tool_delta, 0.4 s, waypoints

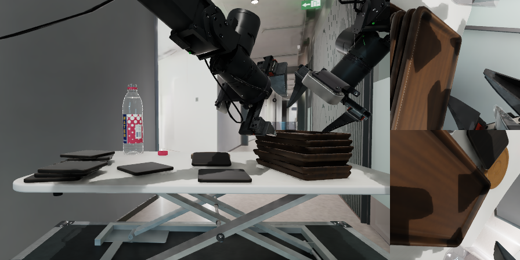R 250 -6 552, -51 75 42, -58 -66 48, 88. L 173 -16 517, 65 48 59, 35 -88 32, 88. Camera 107, 0 4 100, 100 0 0

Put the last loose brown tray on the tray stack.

R505501501497504499500 L500500501497500500500
